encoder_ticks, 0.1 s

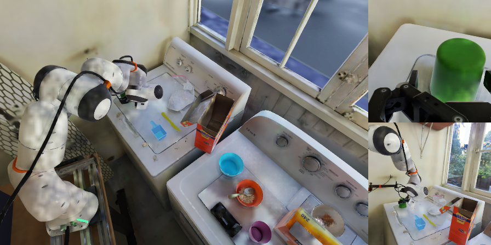R joints 24 35 18 -111 66 128 45, 353 541 54, -46 70 -54, 84 54 -1, 88. Camera 350 -367 923, 24 53 -81, 91 -41 0
2323,2445,2258,785,2800,3507,2562,88

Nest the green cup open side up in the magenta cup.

2339,2490,2266,823,2810,3525,2550,88
